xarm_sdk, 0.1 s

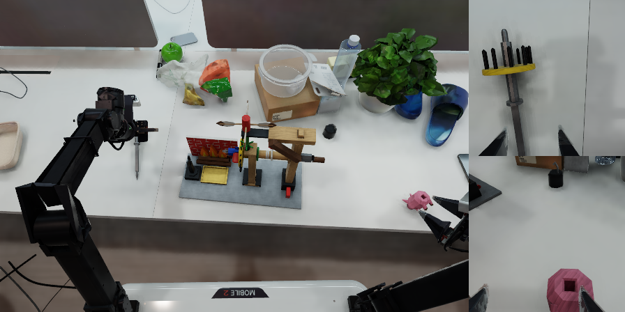R 230 -488 100, 72 59 -36, 59 -80 -13, 63. L 480 304 106, 44 -1 -90, 0 -100 1, 35. Camera -20 -14 863, 48 3 -88, -2 -100 -4
right.set_servo_cartesian([230.5, -487.7, 99.7, -160.9, -67.5, 18.7])
right.set_gripper_position(607)
left.set_servo_cartesian([479.5, 303.6, 105.7, 179.5, -26.1, 0.4])
left.set_gripper_position(339)

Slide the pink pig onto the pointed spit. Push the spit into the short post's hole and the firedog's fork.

right.set_servo_cartesian([229.3, -496.0, 89.3, -164.6, -70.2, 21.1])
right.set_gripper_position(618)
left.set_servo_cartesian([488.9, 318.5, 87.5, 179.9, -25.7, 3.0])
left.set_gripper_position(352)
